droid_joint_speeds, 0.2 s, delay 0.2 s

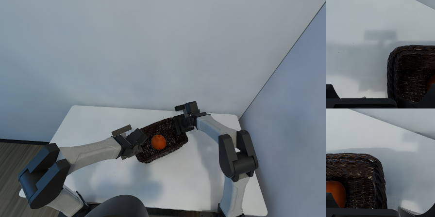R joints 18 115 81 -25 -14 -4, 425 -127 64, 41 39 -83, 47 -86 -17, 57. L joints -40 94 54 -31 -31 -65, 281 136 65, 54 22 -82, 47 -88 7, 57. Camera -52 -34 834, 65 2 -76, 5 -100 2

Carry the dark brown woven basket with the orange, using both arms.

[-0.01, 0.00, 0.05, -0.06, -0.01, 0.00, 0.24, -0.01, -0.02, 0.04, -0.08, -0.01, -0.01, 0.25]
